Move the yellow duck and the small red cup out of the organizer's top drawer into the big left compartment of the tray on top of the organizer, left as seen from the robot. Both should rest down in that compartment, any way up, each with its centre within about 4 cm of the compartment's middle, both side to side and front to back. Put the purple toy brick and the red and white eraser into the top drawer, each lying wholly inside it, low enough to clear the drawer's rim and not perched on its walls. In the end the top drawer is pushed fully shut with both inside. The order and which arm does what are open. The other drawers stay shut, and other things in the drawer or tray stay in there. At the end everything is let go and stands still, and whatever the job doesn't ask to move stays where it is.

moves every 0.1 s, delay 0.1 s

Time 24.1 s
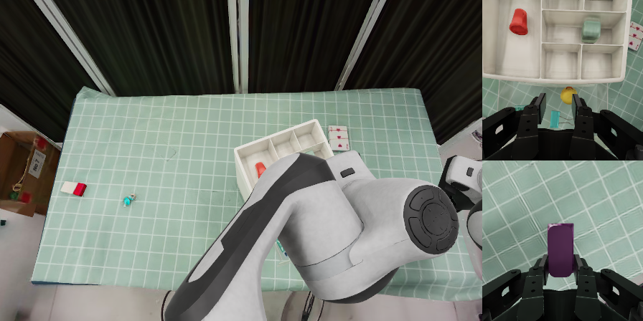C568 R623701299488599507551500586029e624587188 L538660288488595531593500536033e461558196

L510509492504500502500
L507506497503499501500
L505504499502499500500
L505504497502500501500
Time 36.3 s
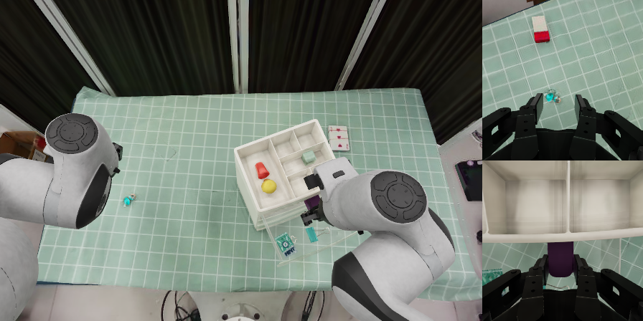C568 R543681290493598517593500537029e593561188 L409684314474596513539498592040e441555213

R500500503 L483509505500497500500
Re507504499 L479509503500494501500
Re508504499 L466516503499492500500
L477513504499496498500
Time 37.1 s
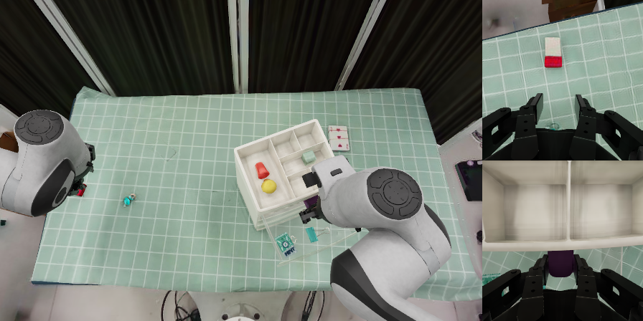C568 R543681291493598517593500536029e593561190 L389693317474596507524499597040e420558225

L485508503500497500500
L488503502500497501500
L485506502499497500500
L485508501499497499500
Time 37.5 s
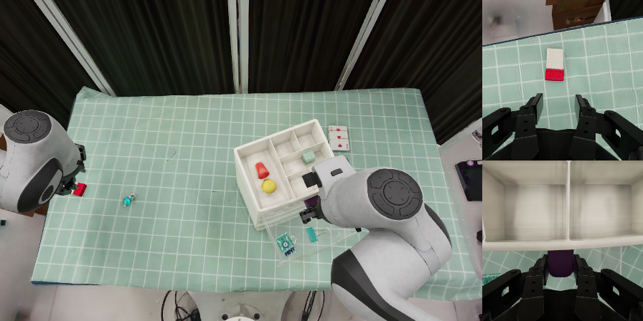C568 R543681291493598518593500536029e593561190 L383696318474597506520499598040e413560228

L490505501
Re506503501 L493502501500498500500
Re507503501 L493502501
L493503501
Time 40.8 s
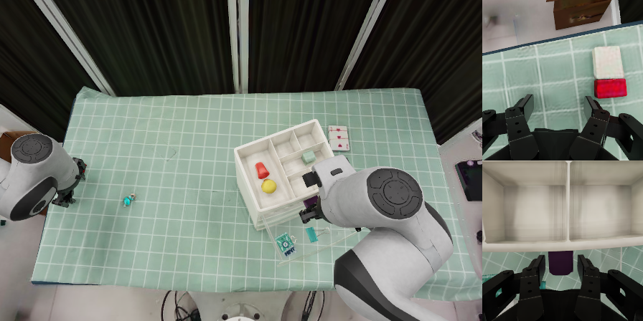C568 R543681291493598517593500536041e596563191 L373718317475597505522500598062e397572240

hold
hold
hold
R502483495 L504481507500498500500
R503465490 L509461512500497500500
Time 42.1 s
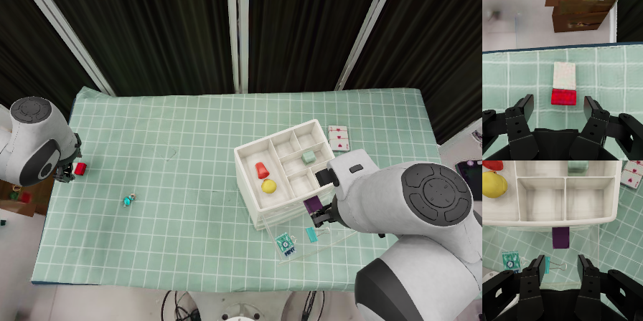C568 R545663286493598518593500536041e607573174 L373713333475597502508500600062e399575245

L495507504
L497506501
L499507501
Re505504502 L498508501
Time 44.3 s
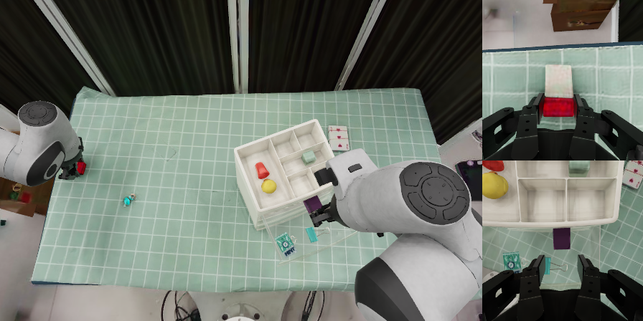C568 R545663286493598518593500536041e608573175 L370718334474597502508500600035e399578249

L500500500500500500465
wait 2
R513498506499500499500 L503486499
R526497513498500499500 L506471498
R535495518497500499500 L509459496
R521498512 L506474495
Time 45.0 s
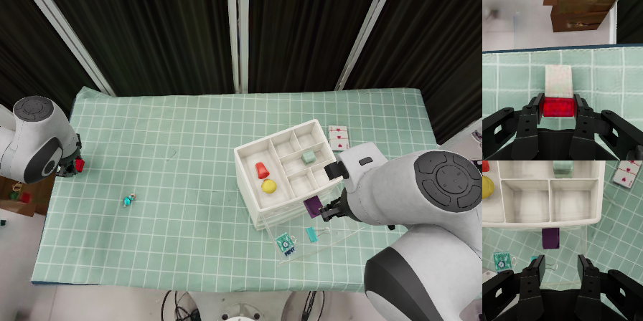C568 R554662290494599515593500536041e608573176 L372708335474596502508500600035e401575246

R517498510498500499500 L514486491500502499490
R522498512498500499500 L522489487500504499490
R534496518497500499500 L529479484501506499490
R533495518497499499500 L530479482500506500490
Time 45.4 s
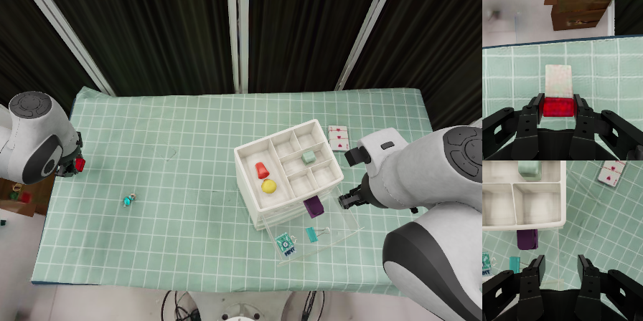C568 R564661295495599513593500536041e608573178 L380702331474597503513500599035e407568240

R529496516497499499500 L530488481500506500490
R529496516497500499500 L531494481500506500490
R519498510 L519494489501504500490
R518497511498500500500 L519492488500503500490
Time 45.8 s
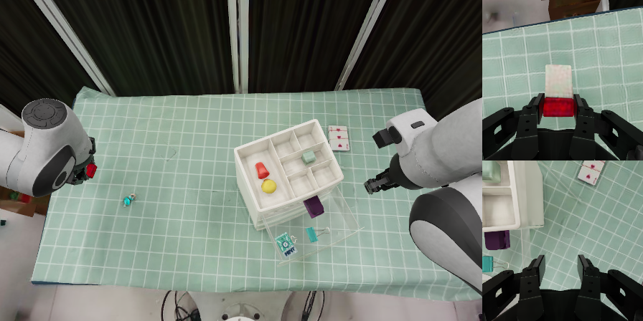C568 R575660301497599509593500536041e607571182 L391698324474596506521500598035e415562233

R522497513497500499500 L523492486500505499490
R533495518496500499500 L533491480500506499490
R520496512 L520491486501503500490
R517497510498499500500 L518493488500504500490
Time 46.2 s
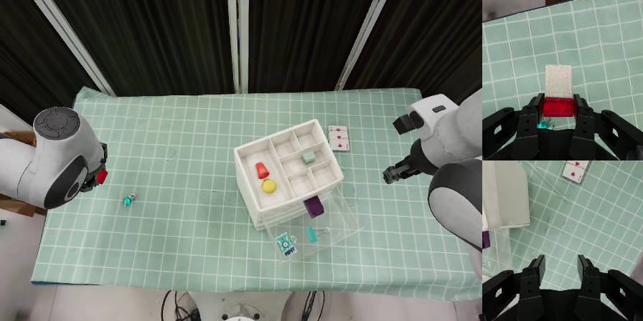C568 R585658306498600506593500536041e607570186 L401695318475597507527500596035e422558227

R523498512498499499500 L524494487500506500490
R534495518497500499500 L533491481500506500490
R519496513 L521491486500503500490
R516496511498500499500 L518493488500503500490
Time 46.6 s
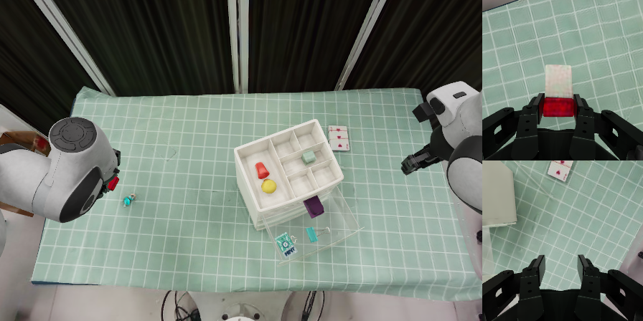C568 R595657310499600503593500536041e606569191 L411692313475596509533500594035e431556221

R523497512 L522494486500505499490
R534495517498500499500 L533491480501506500490
R520496512e494496515 L521491486501504500490
R504498505e493495509 L517493488500504500490e511498481
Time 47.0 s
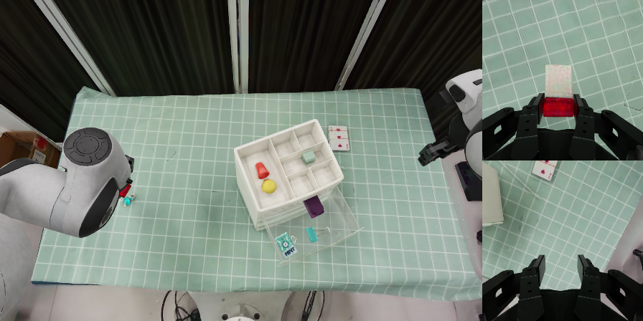C568 R605656315499600500593500536041e606569196 L421689307476596511540499592035e439554213

R497498501 L521495487499505499490
L532491481500506500490
L521492486501503501490
L517493487500503500490
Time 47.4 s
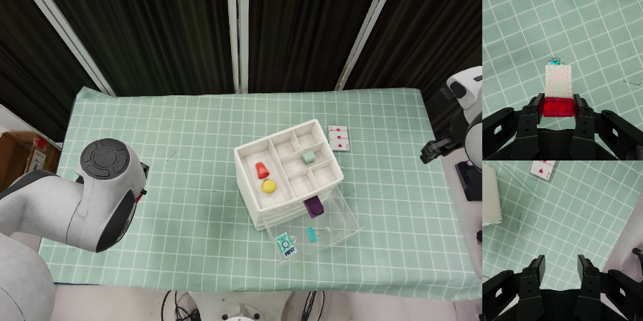C568 R605656315500600500593500536041e605568197 L430686302477596513546500589035e444554204

L522495487499505499490
L532490482500506499490
L519491486501503501490
L517494487500503500490
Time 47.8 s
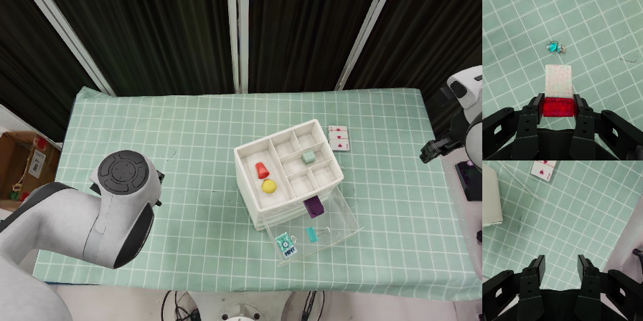C568 R604656315500600500593500536041e605568197 L440683296478596514552500585035e447555194

L522495486499505499490
L533491481500506499490
L519491486501503501490
L516494488500503500490
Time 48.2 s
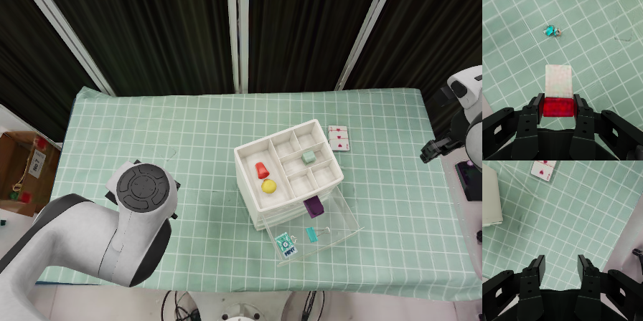C568 R604656315500600500593500536041e604568197 L450680291479596516558500582035e447556185

L522495487500505500490
L533491482500507499490
L520492486501503500490
L516494487500503500490
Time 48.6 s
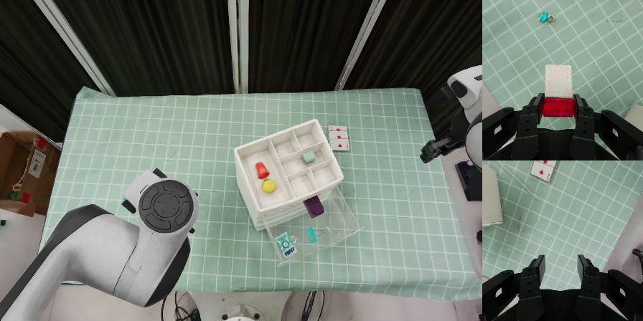C568 R604656315500600500593500536041e604568197 L460677285480597517563499577035e446558177

L521495487500505500490
L533491481500506500490
L520492487
L517494489500503500490
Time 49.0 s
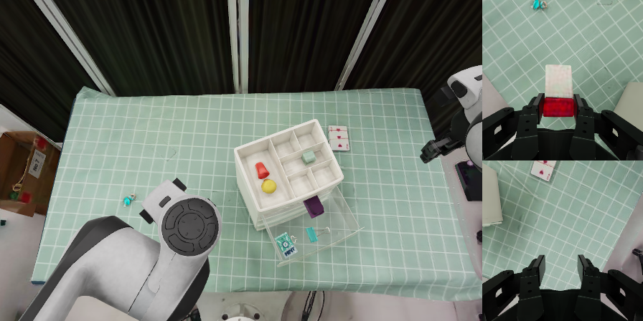C568 R604656315500600500593500536041e604568197 L469675279481596518568500573035e443560170

L521494488500505499490
L532491481500506499490
L519492487
L517494489500503500490
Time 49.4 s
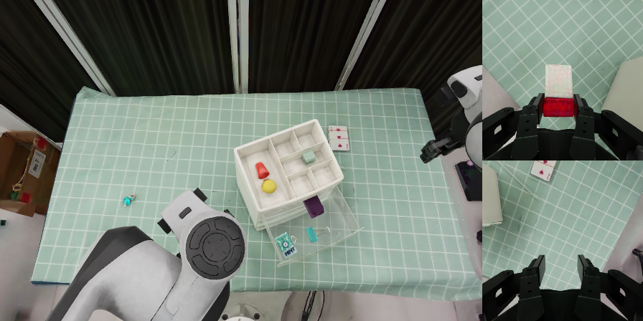C568 R604656315500600500593500536041e604568197 L479672274483596520573499568035e440561166

L522494488499505500490
L533491481500506500490e497505489
L520493488e500505490
L517494491500503500490
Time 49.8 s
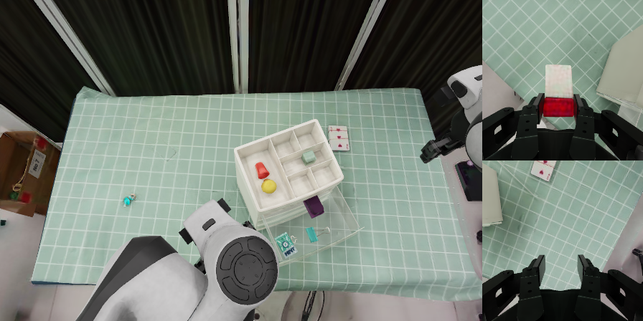C568 R604656315500600500593500536041e604568197 L489669269484596521578499563035e439562164

L523494491499506500490
L536491487500507500490
L522495491500503500490
L519497497500503500490
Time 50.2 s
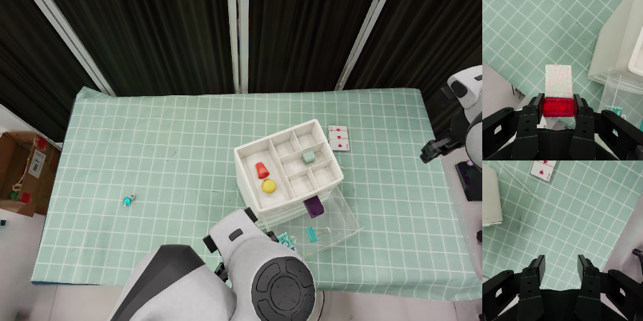C568 R604656315500600500593500536041e604568197 L499666264485596522582500557035e439562165

L525496500499506500490
L538492498500507500490
L522495499500504500490
L519497506500503500490
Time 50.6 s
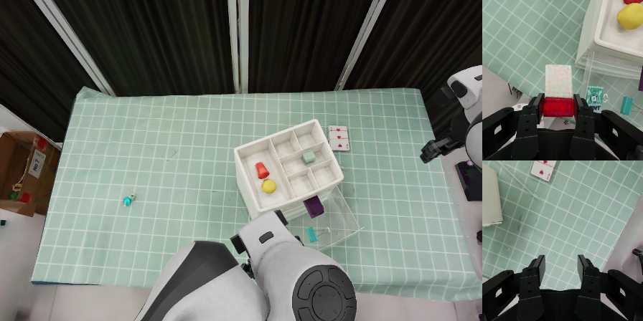C568 R604656315500600500593500536041e604568197 L510664264487597522586500550035e442560170

L524498512500505500490
L536496515500506500490
L521498509500503500490e513496517
L518499511501504501490e512498516
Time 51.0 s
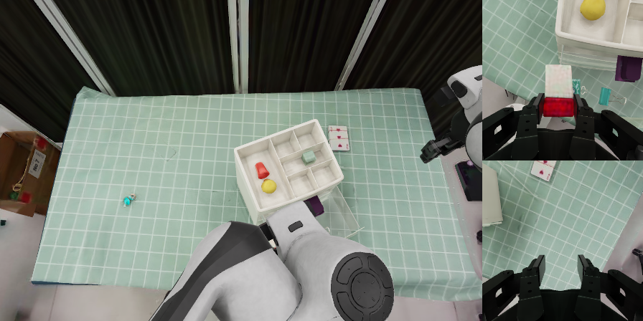C568 R604656315500600500593500536041e604568197 L521663268489597523589500545035e446558179

L523500514501506501490
L534500519500506500490
L520501514499503500490
L509515510
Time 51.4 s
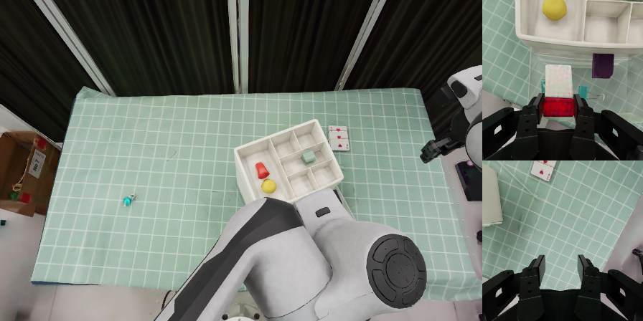C568 R604656315500600500593500536041e604568197 L531663274491597523593500538035e450556190

L506527507501501500490
L507524506
L500523509
L496523509
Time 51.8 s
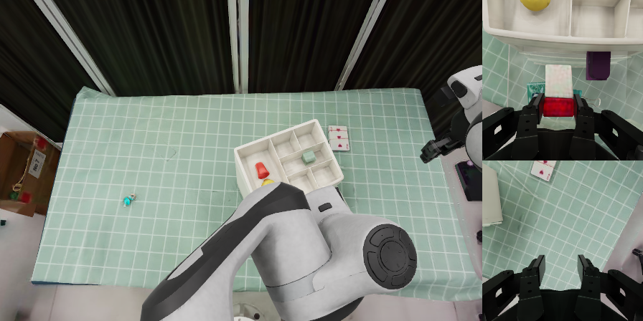C568 R604656315500600500593500536041e604568197 L531672277491597523593500537035e451555203

L499522503
L497513510
L494501516
L494501515
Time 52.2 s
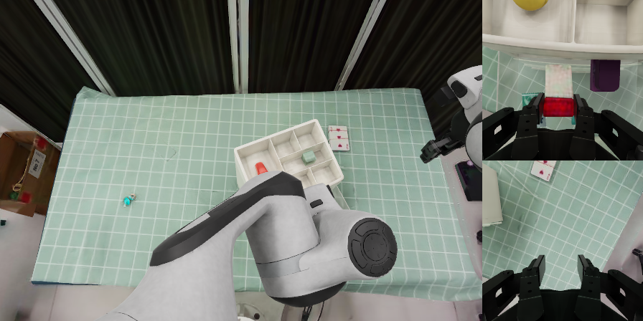C568 R604656315500600500593500536041e604568197 L530677281491597524593499537035e450556212

L494503513
L495501511
L498503507
L498506504
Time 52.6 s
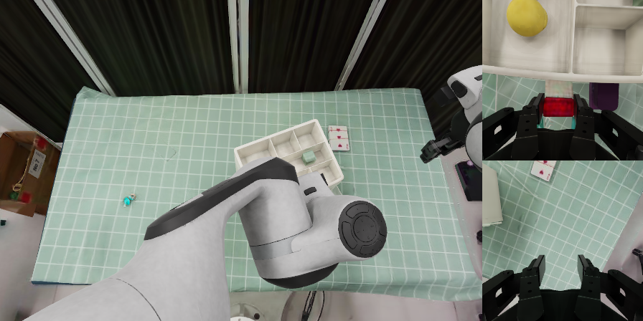C568 R604656315500600500593500536041e604568197 L529678285491597524593499537035e449556217

L498508504
L499507504
L500507502
L500508500
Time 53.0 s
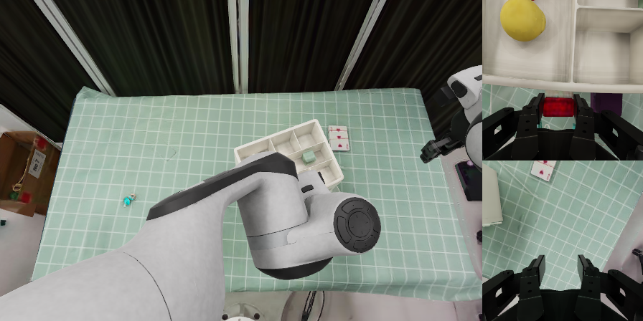C568 R604656315500600500593500536041e604568197 L528681286491597524593500537035e448557221

L499506501
L500502501
hold
hold
